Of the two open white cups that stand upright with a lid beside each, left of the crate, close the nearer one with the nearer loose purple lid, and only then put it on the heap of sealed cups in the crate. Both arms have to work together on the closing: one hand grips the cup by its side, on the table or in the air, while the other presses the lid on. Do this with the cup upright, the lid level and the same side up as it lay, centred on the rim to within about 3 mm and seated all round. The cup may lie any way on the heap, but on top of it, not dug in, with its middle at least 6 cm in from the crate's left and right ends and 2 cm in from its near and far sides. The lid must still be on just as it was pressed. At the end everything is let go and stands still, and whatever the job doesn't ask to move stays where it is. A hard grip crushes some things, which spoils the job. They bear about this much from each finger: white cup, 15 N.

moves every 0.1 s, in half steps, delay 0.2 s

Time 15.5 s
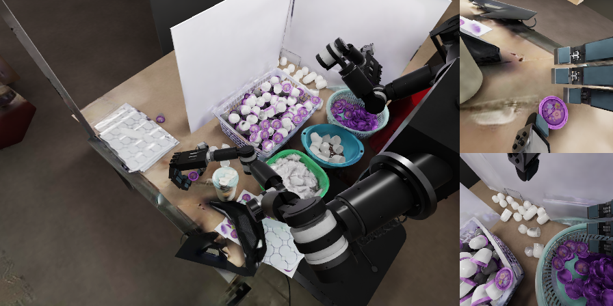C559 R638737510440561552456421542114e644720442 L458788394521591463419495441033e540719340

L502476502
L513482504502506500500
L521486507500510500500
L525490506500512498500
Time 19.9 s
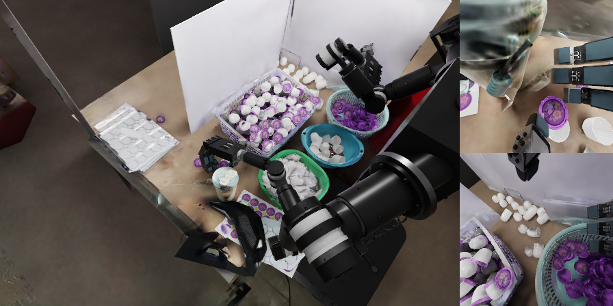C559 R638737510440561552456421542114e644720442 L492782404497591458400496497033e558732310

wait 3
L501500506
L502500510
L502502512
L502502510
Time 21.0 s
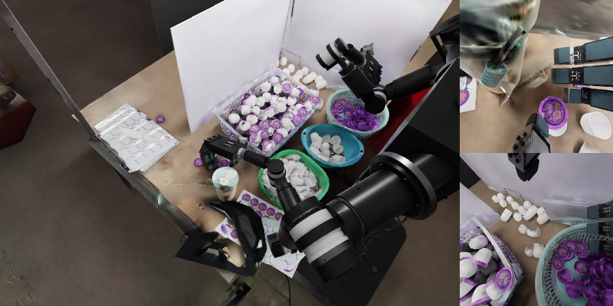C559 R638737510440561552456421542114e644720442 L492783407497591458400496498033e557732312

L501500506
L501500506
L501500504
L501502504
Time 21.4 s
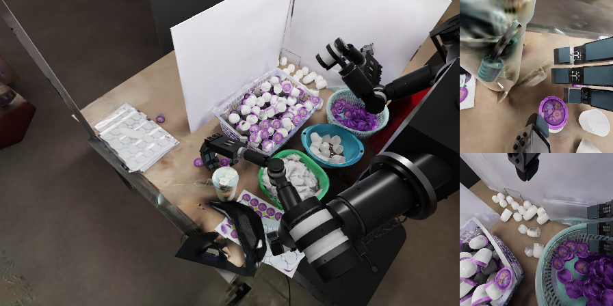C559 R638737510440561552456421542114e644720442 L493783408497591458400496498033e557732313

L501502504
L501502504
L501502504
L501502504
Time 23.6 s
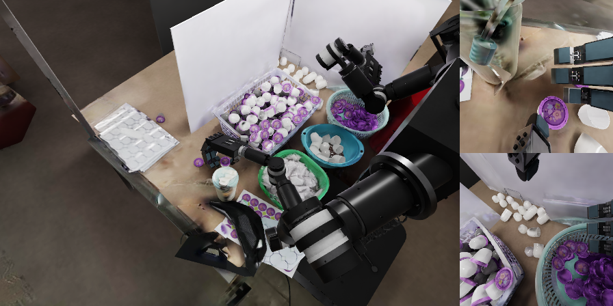C559 R638737510440561552456421542114e644720442 L494785411497591458400496498033e556731316

L500500500500500500508
hold
hold
hold
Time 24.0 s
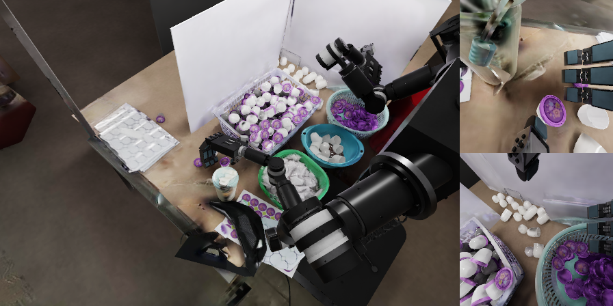C559 R638737510440561552456421542114e644720442 L493785411497591458400496498058e555731315

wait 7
L498504500502500502500
L498510500506500501500
L498510498504502501500
L499508496502502502500
L500506498504500501500
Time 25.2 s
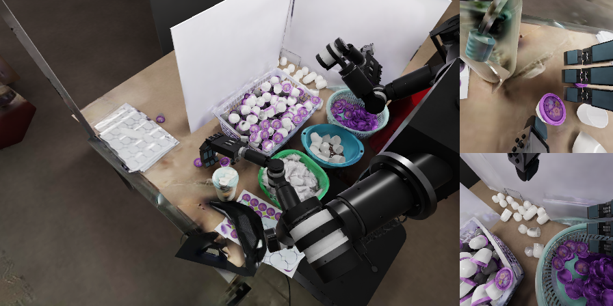C559 R638737510440561552456421542114e644720442 L493787411496592461400495499058e554732314

L498506500505500503500
L498506498
L498506498502502502500
L500504500
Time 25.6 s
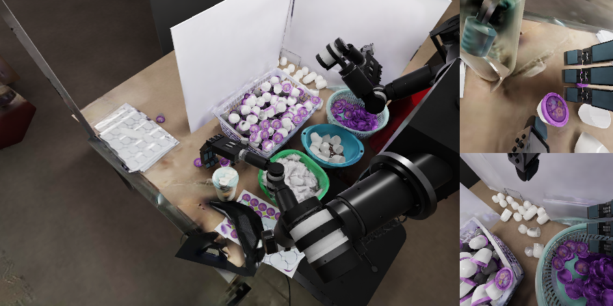C559 R638737510440561552456421542114e644720442 L493788411495593463400494499058e552732312

L500504498502500502500
hold
L498504498502500502500
L500504500
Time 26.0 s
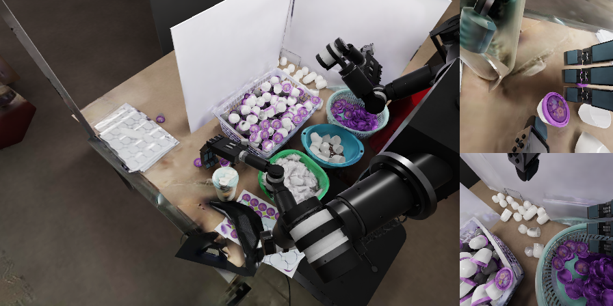C559 R638737510440561552456421542114e644720442 L493789411494594465400494499058e551733311

L498506500502500502500
L500506500
L498504498502500502500
L500504500504500501500
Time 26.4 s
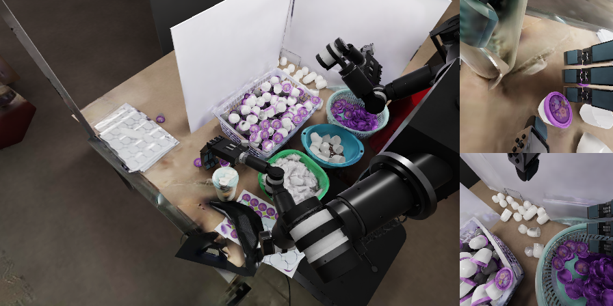C559 R638737510440561552456421542114e644720442 L493790410494594467400493499058e550733311

L500504498
hold
hold
hold
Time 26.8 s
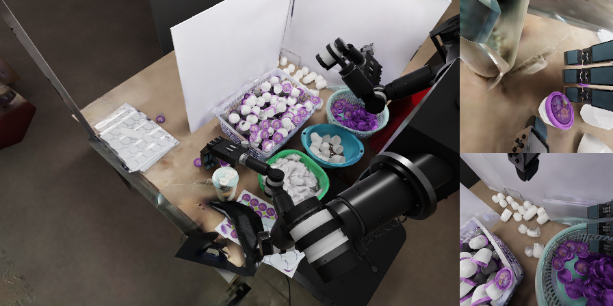C559 R638737510440561552456421542114e644720442 L493791410493595469400493499058e549733310

L500500500502502500495
L500500500502502500495
L498502500500500502495
L500502500500500500493
hold
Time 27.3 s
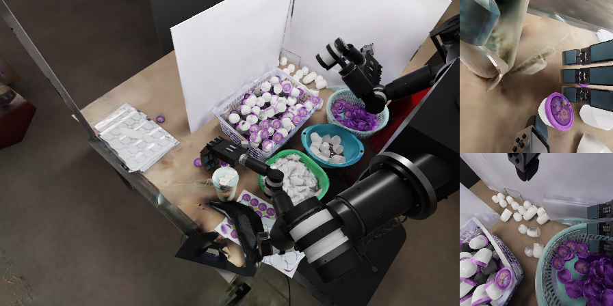C559 R638737510440561552456421542114e644720442 L493791411492595470400492499046e549733310

hold
hold
hold
hold
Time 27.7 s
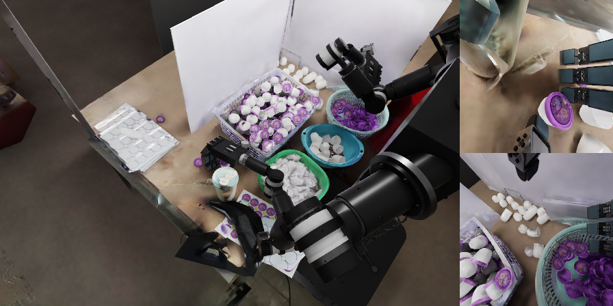C559 R638737510440561552456421542114e644720442 L493791411493595470400492500046e549733310

L500500500500500500495
L498500500500500500495
L500500500500500500495
L500500500500500500495
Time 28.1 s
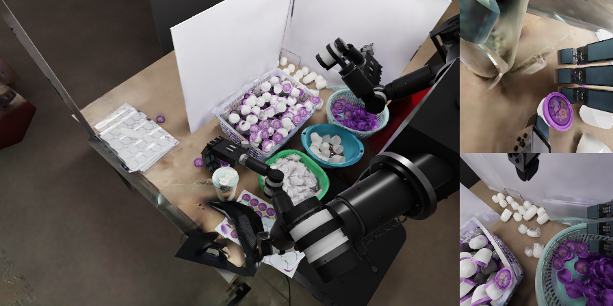C559 R638737510440561552456421542114e644720442 L493791411493595470400492500041e549733310

hold
hold
hold
hold
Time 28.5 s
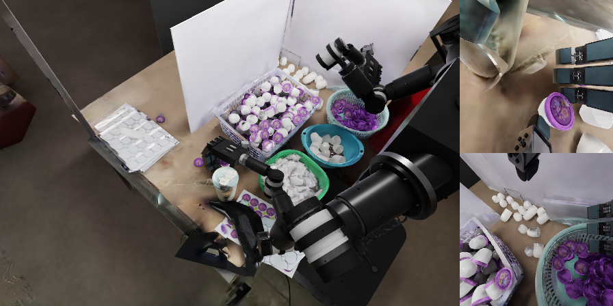C559 R638737510440561552456421542114e644720442 L493791411493595470400492500036e549733310

L500500500500500500495
L500500500500500500495
L500500500500500500496
L500500500500500500495
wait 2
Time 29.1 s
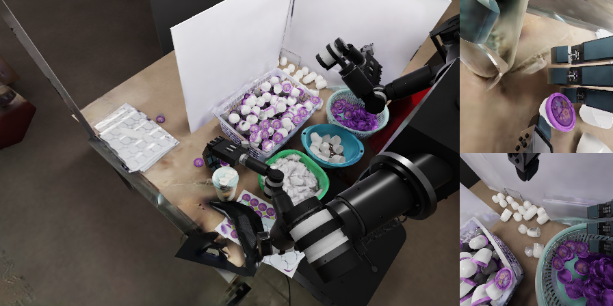C559 R638737510440561552456421542114e644720441 L493791411493595470400492500026e549733310

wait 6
R489496496502496502493 L500496500
R480490491505492503493 L500492500
R476488490505490505500e492486459 L500490500
R476488490505490505500e491484455 L502490500
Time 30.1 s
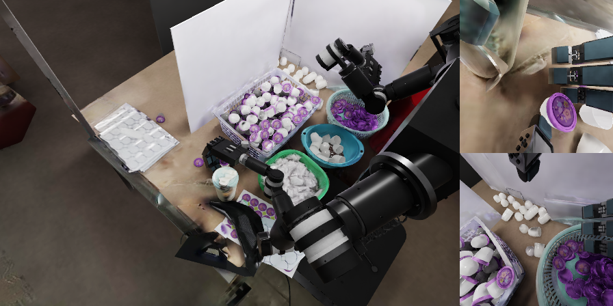C559 R636736509438560551455420540108e644720439 L493790410492595469400492500026e549733309

R476488488503490506500 L502490500
R478488487503490506500 L500490502
R482492491505492503500 L500492502
R480492491505492503493 L502490502
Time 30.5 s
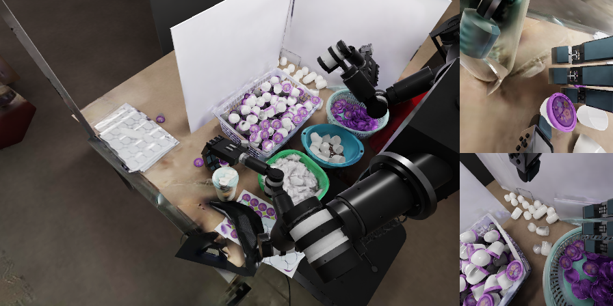C559 R631734506432555548456417534107e643718433 L492788410492595469400492500026e550733309

R478490489505490505493 L502488500
R476488490505490505500 L500486500
R476488488503490506500 L500486500
R476488488503490506500 L502486502
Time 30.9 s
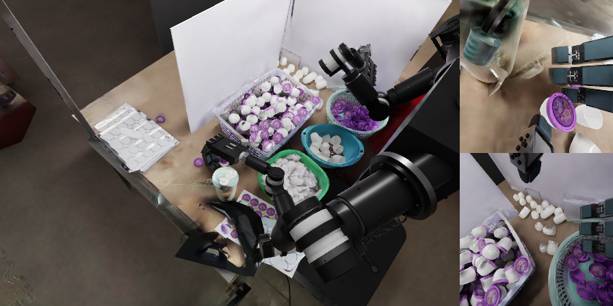C559 R626731504427551545457414528100e644718430 L492785410492595469400492500026e550733309

R476488490505490505500 L502486502
R480492491505492503500 L502490502
R480492491505492503494 L502486502500502500500
R478490489505490505494 L502480502
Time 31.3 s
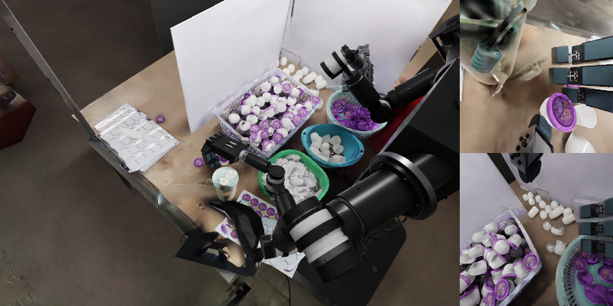C559 R622729502423548542458412522096e645718427 L493782410492595469400492500026e552733308

R476488490505490505500e507508503 L502478502500504500500
R478488489503490506500e505508509 L502478502
R478490489503490506500 L502480502
R476490490505490505500 L502478502502502500500
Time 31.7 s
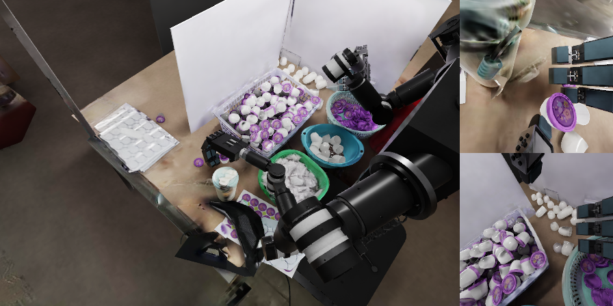C559 R617727500418544538460410517093e646718426 L493778411491595469400491502026e553733307

R480492491505492503500 L502482502
R480492491505492503495 L502484502500502500500
R478490489505492505495e505508507 L502480502500504500500
R476492488505490505500e505508509 L502478502
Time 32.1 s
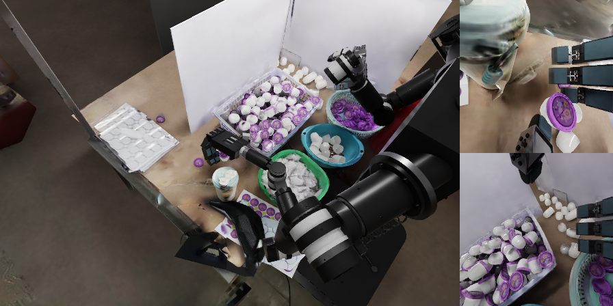C559 R613725498415540534462408511087e647719426 L493774411490595469400491503026e554733307

R476492490505490505500 L502478502
R476490490505490505500 L503476504500502498500
R476492488505490505500 L503478504
R483494493503492504500 L502486502502502498500
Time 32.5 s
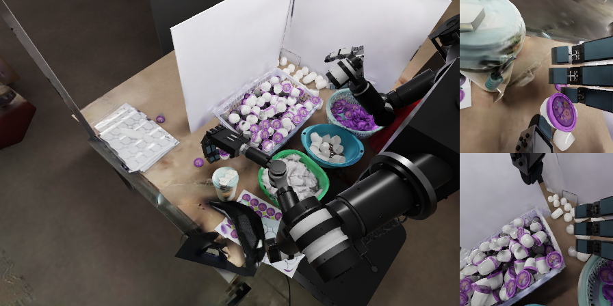C559 R608723496411535529465407505088e648720426 L493769411490595469401491505026e555733307

R483494493503492504500e502508514 L502484502500504500500
R478494489505492505500e504510516 L502478502
R476494490505490505500 L502476502
R476494488505488505500 L505478503502502500500
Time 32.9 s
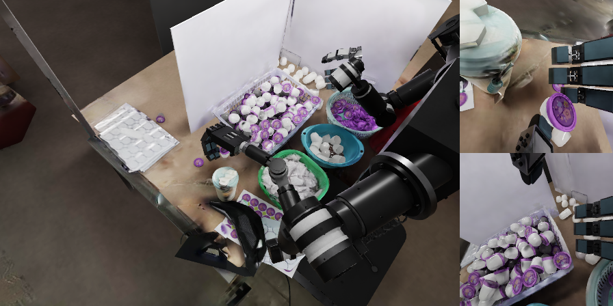C559 R603722494408531524468405501088e649721426 L494765411489595469401491507026e557733307

R474494488505490505500 L503478504502504500500
R474494488505490505500 L502476502
R485496492503492504500e502506514 L502486502
R485496492503492504493e503508518 L502486502500502498500
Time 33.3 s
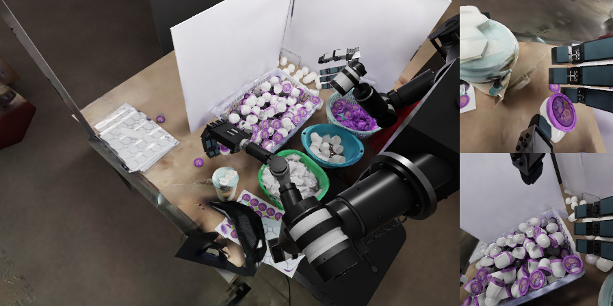C559 R598720491405527518472404494088e651722426 L494760412488595470401491509026e558733308

R478494491505492505493 L502480502
R474496488505490505500 L503474504502504500500
R474496488505490505500 L502476502
R474496488505490505500 L503476504
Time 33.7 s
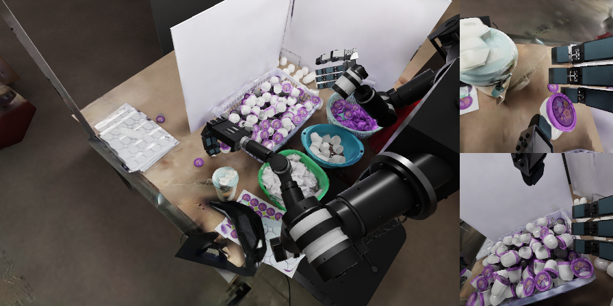C559 R594719489404523513476404490081e652723428 L494757412488595470401491511026e559733308

R476496488505488505500e505510519 L503476504502502498500
R487498492502492502500e500508524 L502486502
R485498494502494502500 L502486502500502500500
R478496491505492505500 L503480504500504500500
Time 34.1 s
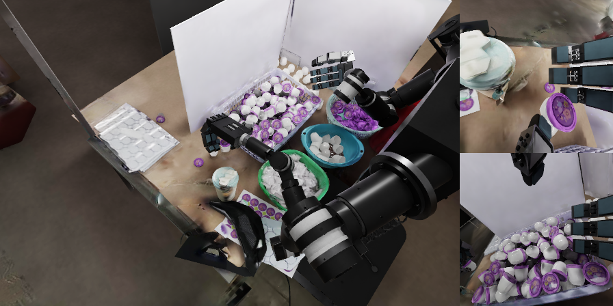C559 R589719487402520507479403486081e654725429 L494752412488595471401491512026e559732309

R474496488505490505500 L505476505
R474498488505488505500 L505476505500504500500
R474498488505488505500e508510523 L505476503
R476498488505490505500e504510526 L505476505502504498500
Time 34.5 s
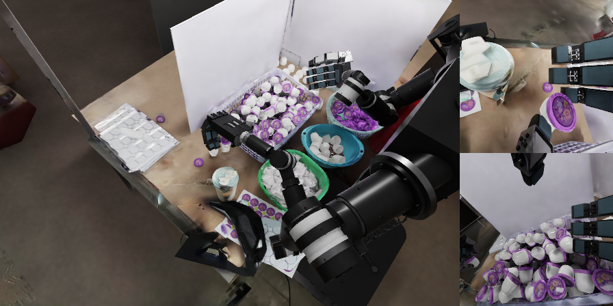C559 R584718484401516499485403481081e655726431 L495747413487595470402491515026e558732310

R476498490505490505500 L505478505
R474498490505488505500 L507478509500504500500
R474500490505490505500 L507478509500504500500
R474500488505490505500 L507476509502504500500
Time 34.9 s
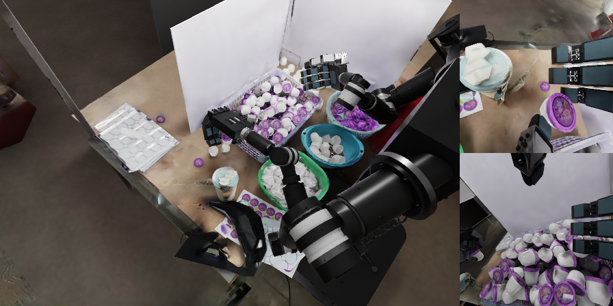C559 R579717482401512493490403477081e656727433 L496743414486595471402491518026e557732312

R475500486505488505500 L507478509500504500500
R476498488505488505500e507508521 L507478507500504500500
R474500490505490505495e505506521 L510480511502506498500
R474500490505490505495 L512482512500506500500
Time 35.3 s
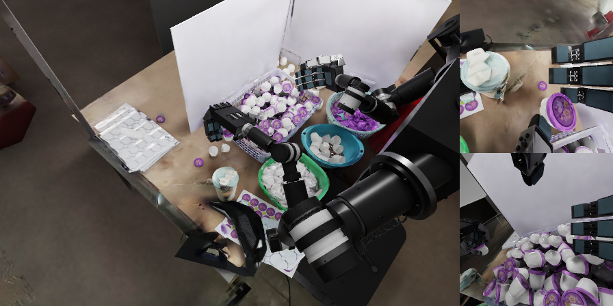C559 R574717480401509485495404473081e658728435 L498739415486595471403491520026e556731314

R474500488505490505500 L512482512500506500500
R476500488505490505500 L510480513
R476500488505488505500 L510480513502504500500
R474500488505488505500 L512482512500506500500
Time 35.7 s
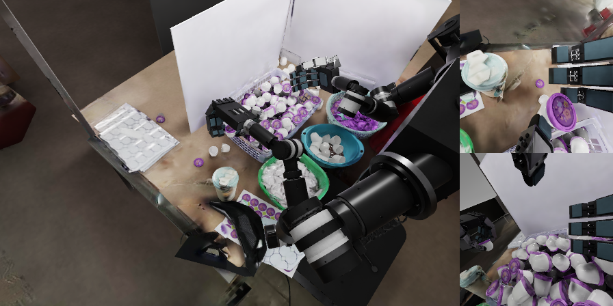C559 R567717477403504478503405469075e660730438 L500734418484595472403491525026e554731317

R474500490505490505500 L512484514500506500500
R476500490505490505500 L515486516500506500500
R476500488507488505500 L515486516500506500500
R474500488507488505500 L515486516502506498500
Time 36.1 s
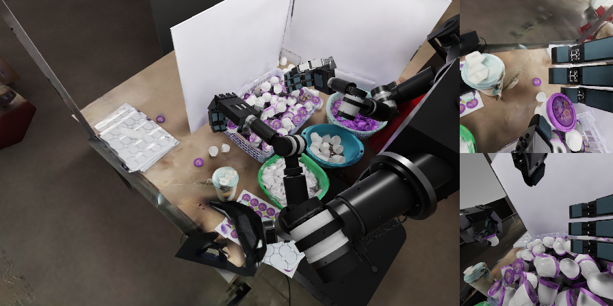C559 R563716475404502471509406466075e661731439 L502731421483595472405491528026e553730319

R474500488505490505500 L515486516500506500500
R476500488505490505500 L515488516
R476500488505490505500 L515488516500504500500
R474500490505490505500 L515490516502506500500
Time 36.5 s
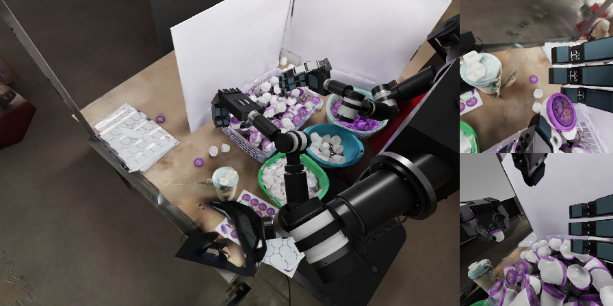C559 R557716472407499463515408463075e663731442 L506729424482595473406491532026e553729321

R474500490505488505500 L515492518502506500500
R474500490505488505500 L517492518500506500500
R474500488505490505500 L517490518500506498500
R474500488505490505500 L515490516500506498500
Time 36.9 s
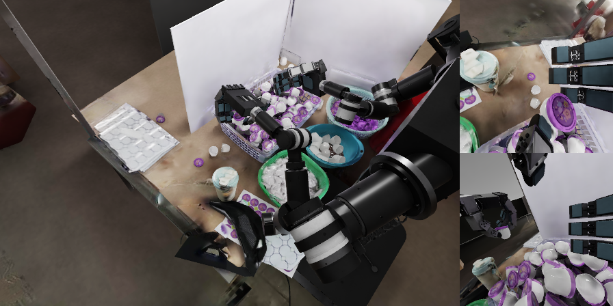C559 R552716470410497456522410461075e663732445 L508727427481595474407491536026e553728324

R476500490505490505500 L515492516500506500500
R476500490505490505500 L515492518500506500500
R474500488505488505500 L517490518500506500500
R474500488505488505500 L517490518500506500500
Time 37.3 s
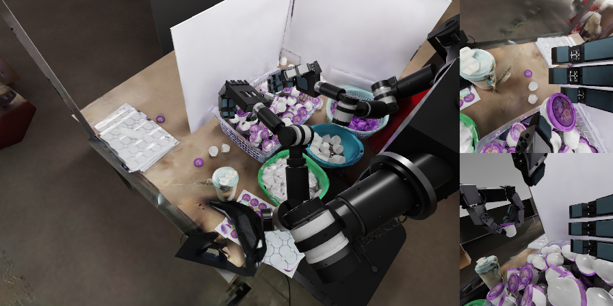C559 R547716467414495449528413460075e663732448 L512725431480595475409492540026e552727326

R474500490505490505500 L517492518500506500500
R476498490507490505500 L515492518
R476498488507490505495 L515492516500506500500
R474500488505490507495 L515490518502506500500
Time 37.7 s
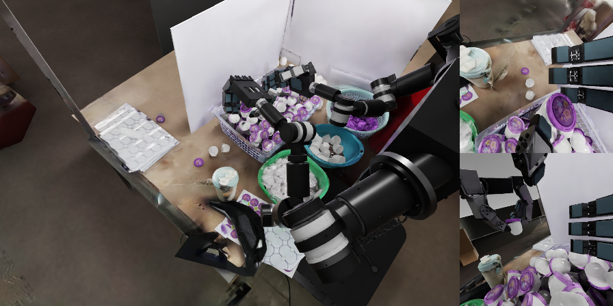C559 R541716465419494442535416459075e663732451 L515724434480595475410492543026e552726329

R474500488505490507500 L517490518502506500500
R476500490505490505500 L515492516500506500500
R478498491505490503500 L515494516
R478500491505490503500 L512494514500504500500
